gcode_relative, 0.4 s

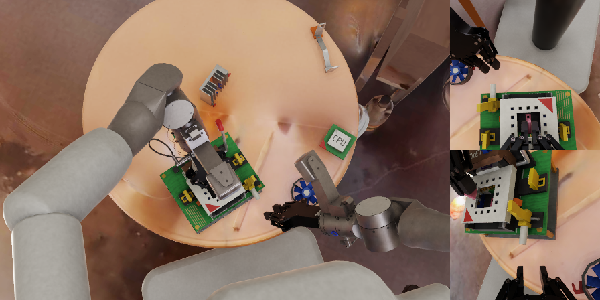R 230 -114 63, 36 60 -71, 34 -80 -50, 23. L 312 -13 136, -48 -13 -87, -26 97 0, 5. Camera 113 32 1304, 22 -7 -97, -30 -95 0

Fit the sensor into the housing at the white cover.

T1 G91 G1 X0.5 Y-1.2 Z1.6 A0.0 B-0.1 C-0.1 S22.4
T2 G91 G1 X0.4 Y1.0 Z-8.5 A0.0 B-0.2 C0.1 S0.0
